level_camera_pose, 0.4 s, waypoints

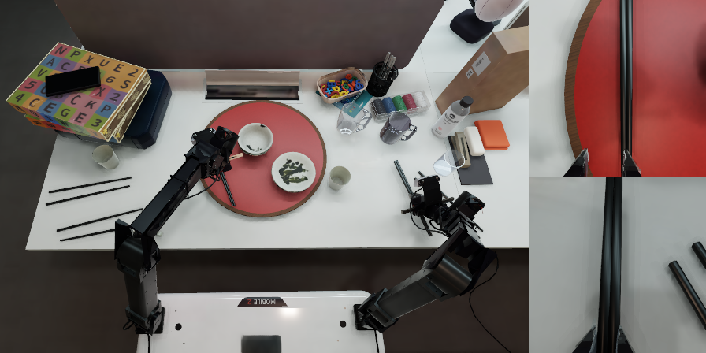R 494 986 358, -18 70 69, 97 -1 26, 12. L -141 896 421, -14 91 39, 94 -1 35, 19. Camera 1024, 1 92 39, 100 -1 0
R623747340482570569597499526012 L465724355486591539594499535019

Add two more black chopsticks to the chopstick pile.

R619744340482569570597499526000 L460725353483591538590499543019
